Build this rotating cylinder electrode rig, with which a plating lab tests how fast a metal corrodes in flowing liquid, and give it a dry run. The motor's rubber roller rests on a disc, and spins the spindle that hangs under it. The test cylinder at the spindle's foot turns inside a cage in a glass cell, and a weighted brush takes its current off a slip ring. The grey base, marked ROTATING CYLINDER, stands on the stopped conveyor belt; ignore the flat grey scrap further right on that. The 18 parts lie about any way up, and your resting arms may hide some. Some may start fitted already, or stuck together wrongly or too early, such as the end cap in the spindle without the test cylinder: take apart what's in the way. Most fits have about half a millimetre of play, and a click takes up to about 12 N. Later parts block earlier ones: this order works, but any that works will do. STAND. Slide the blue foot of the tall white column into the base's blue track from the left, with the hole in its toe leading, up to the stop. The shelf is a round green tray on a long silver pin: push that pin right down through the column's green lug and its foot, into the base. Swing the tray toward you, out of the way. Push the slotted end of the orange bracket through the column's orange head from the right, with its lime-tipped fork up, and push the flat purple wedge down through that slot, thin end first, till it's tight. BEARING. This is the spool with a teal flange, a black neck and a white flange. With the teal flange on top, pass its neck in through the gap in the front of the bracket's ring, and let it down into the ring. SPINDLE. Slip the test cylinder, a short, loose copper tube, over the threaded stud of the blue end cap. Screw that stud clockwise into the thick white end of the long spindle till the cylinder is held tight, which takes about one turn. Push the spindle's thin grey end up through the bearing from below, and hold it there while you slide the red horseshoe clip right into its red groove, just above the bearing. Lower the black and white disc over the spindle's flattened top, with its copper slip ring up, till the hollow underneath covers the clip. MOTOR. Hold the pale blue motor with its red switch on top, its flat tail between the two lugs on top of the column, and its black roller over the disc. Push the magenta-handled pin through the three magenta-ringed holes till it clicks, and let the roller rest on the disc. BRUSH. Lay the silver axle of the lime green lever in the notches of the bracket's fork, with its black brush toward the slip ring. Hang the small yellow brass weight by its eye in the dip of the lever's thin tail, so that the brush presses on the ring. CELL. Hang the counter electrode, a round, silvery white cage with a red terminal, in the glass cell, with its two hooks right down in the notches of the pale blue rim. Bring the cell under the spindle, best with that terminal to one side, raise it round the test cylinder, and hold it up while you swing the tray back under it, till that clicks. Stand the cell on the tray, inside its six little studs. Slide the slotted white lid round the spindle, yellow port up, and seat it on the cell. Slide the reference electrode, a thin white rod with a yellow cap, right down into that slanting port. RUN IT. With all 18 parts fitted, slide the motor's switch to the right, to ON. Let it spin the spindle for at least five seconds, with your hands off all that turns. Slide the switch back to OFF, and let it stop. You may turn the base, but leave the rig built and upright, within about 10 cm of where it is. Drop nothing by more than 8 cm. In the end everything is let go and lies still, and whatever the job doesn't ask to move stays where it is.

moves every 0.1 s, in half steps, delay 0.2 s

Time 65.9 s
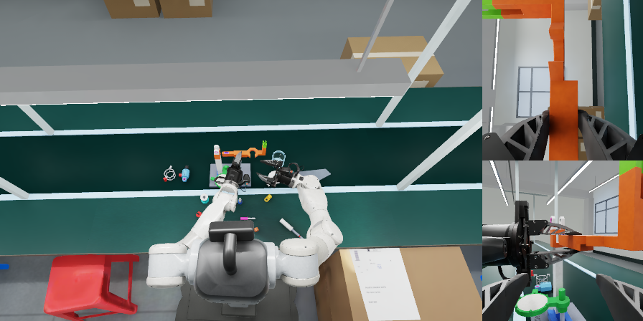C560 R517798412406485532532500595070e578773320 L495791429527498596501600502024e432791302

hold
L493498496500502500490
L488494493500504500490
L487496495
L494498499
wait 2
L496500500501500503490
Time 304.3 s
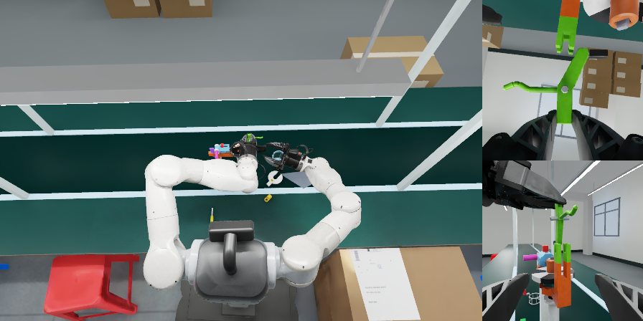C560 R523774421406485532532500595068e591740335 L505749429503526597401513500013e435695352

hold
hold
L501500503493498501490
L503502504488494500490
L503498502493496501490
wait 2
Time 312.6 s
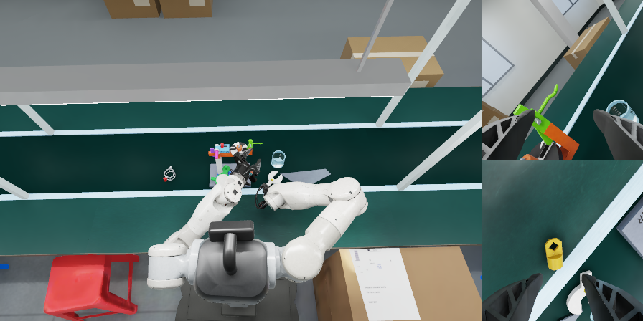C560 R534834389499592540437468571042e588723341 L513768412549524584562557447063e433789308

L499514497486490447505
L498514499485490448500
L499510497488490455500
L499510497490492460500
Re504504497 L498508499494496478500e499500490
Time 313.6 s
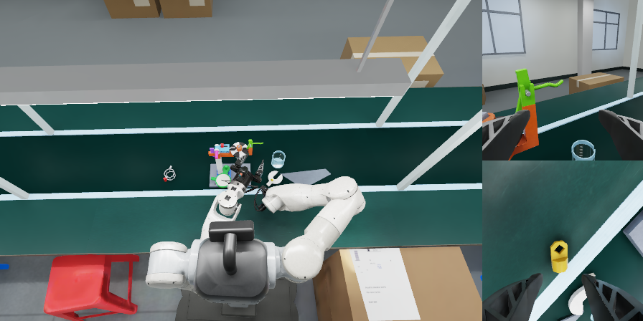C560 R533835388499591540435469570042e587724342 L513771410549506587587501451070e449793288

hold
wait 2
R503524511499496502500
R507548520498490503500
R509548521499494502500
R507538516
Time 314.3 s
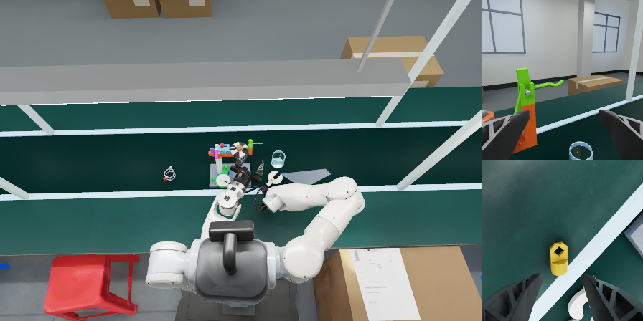C560 R534840391496592540434468568042e587725342 L513772410549506587587500451070e449793287

R500528512
R499524511
R498514508500500500460
R498506503500498500460
R497500501500498500473
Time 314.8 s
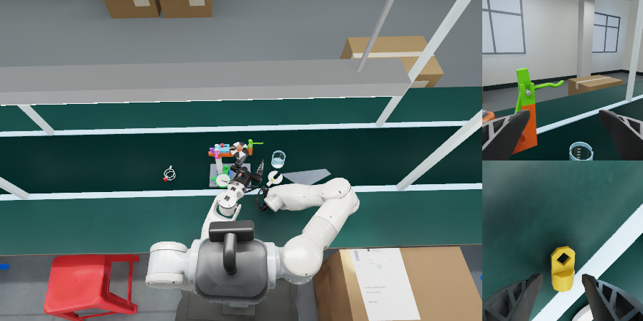C560 R535846393496592540433468567027e584729344 L513771410549506587587500451070e449793287

R498500499500500500479
R500500500500500500479
R500500500500500500479
hold
R499500502
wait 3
R500472500
R500442500
R499416506495506513490
R498406508490510526490
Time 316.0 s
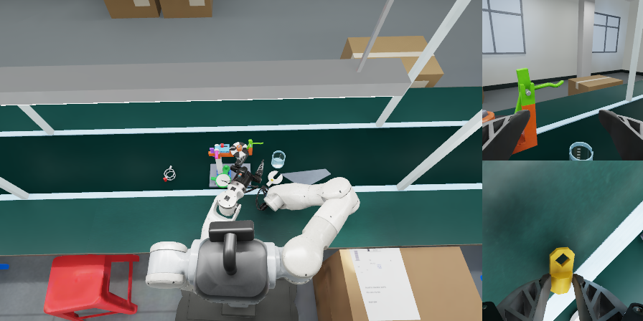C560 R534841393496592539433469567022e587727341 L513771410549506587587500451070e449793287

R497406517486516538490
R495414518484518546490
R501418523483522548490
R503422524481522547490
R501422530483522548490
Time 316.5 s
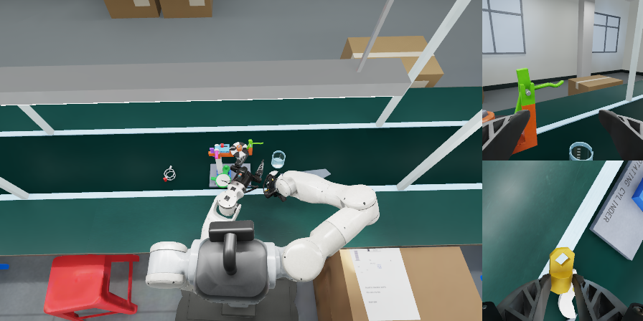C560 R533820394468591526456461581022e598720330 L513771410549506587587500451070e449793287

R502422533483522548490
R503424540481522547490
R503424548481520547490
R503426557481520547490
R501428564481522547490
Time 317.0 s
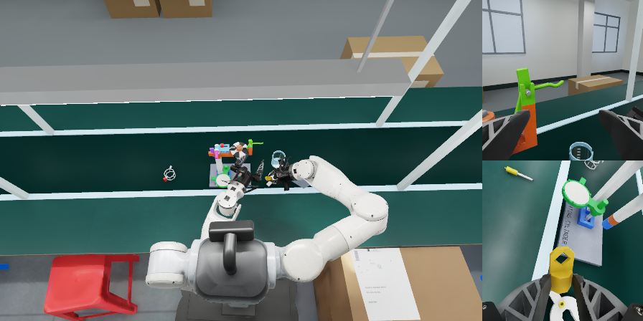C560 R531800402434573519490466594022e601720325 L513771410549506587587500451070e449793287

R501430572479520546490
R502430574479520546490
R501430576481522547490
R500432573481520547490
R484450558485516535490
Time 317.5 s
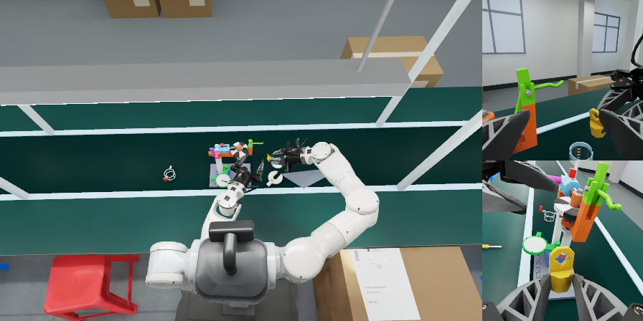C560 R530780419412542523519487597022e597723332 L513771410549506587587500451070e449793287

R470468543489512524490
R479484518493504512490
R494496506
hold
hold
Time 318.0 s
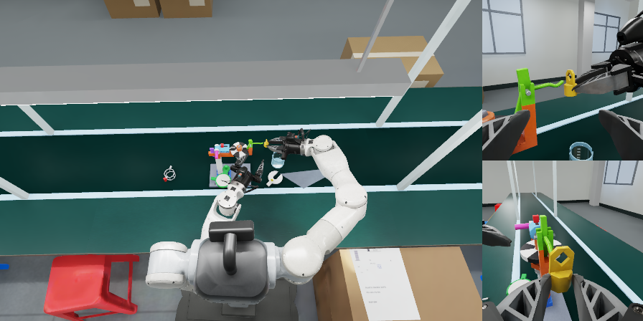C560 R527773428407526527528500596022e592727337 L513771410549506587587500451070e449793287

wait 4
R494504494509498505490
R488508489520496509490
R491510491512498507490
R497506496
hold
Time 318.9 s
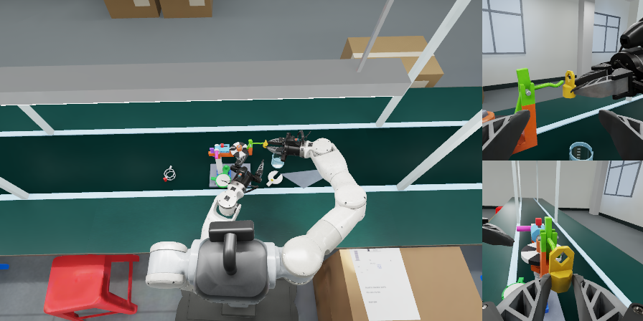C560 R525774427406520527526494596022e592729337 L513771410549506587587500451070e449793287

hold
R497500501
R495500502501500498490
R495500502
R493500501
R493502501
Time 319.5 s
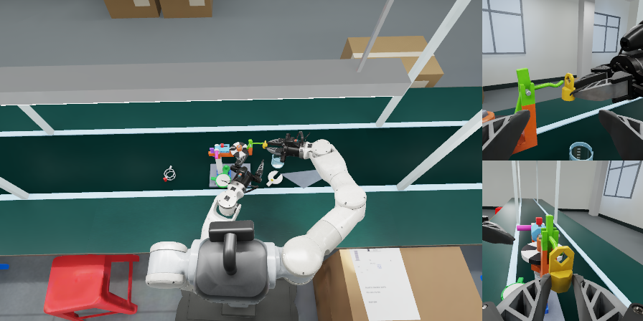C560 R524773427406520528527493596022e592729337 L513771410549506587587500451070e449793287

R491502500
R491502500
R492502498
R494502499
R494502499
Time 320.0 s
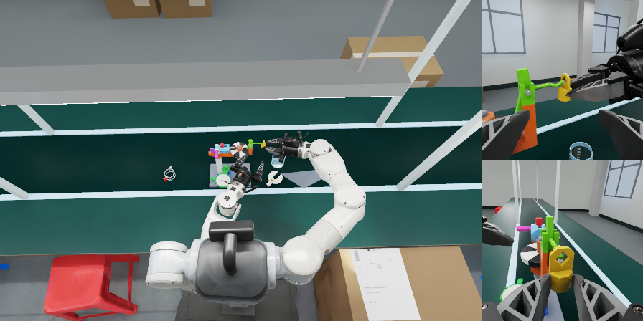C560 R522774427406520528527493596022e591729337 L513771410549506587587500451070e449793287

R493504501
R491504500
R492506498
R494506499
R494506499
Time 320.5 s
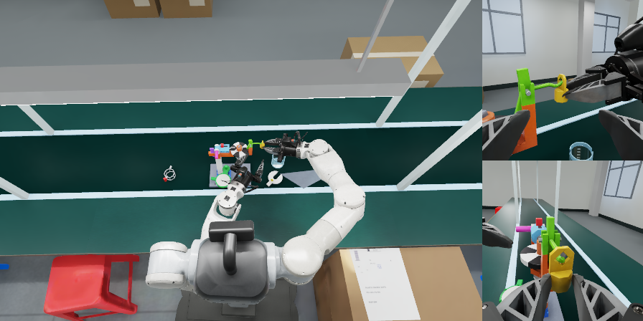C560 R521774428406520528527493596022e591730338 L513771410549506587587500451070e449793287

R494506499
R494506499
R492506498
R492506498
R497508498
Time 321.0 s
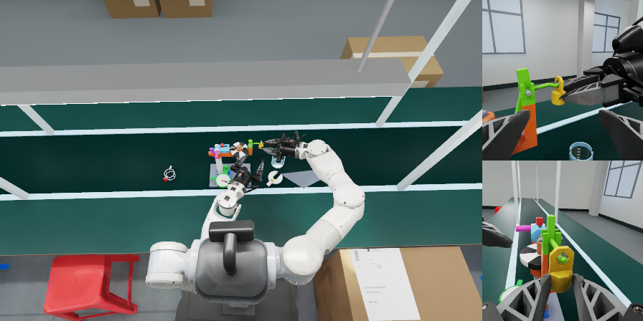C560 R520775428406520528527493596022e591730338 L513771410549506587587500451070e449793287

R498510499
R500510500
R498510499
R499508497
R501504498
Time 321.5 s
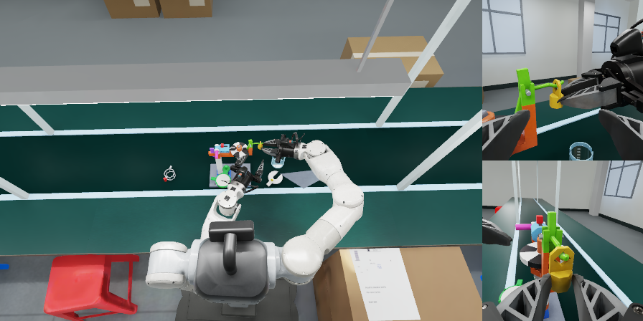C560 R519776427406520528527493596022e590730338 L513771410549506587587500451070e449793287

hold
hold
R500502500501500498516
R500502500501500498516
R500500500500500500513
